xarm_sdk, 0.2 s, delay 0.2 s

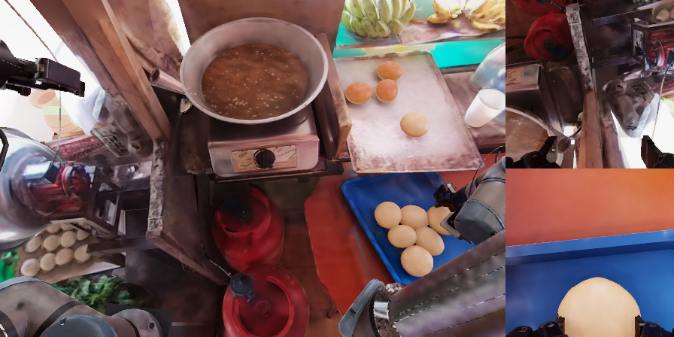R 380 -451 42, 0 0 -100, -94 -33 0, 64. L 377 372 498, 46 1 -89, -3 100 0, 88. Camera 80 -1 842, 46 10 -88, 11 -99 -5
right.set_servo_cartesian([380.3, -450.5, 41.6, 180.0, -0.1, -70.4])
right.set_gripper_position(622)
left.set_servo_cartesian([377.4, 371.9, 497.7, -179.9, 27.4, -178.5])
left.set_gripper_position(850)

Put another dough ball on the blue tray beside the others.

right.set_servo_cartesian([377.8, -449.6, 25.8, 180.0, -0.1, -70.1])
right.set_gripper_position(825)
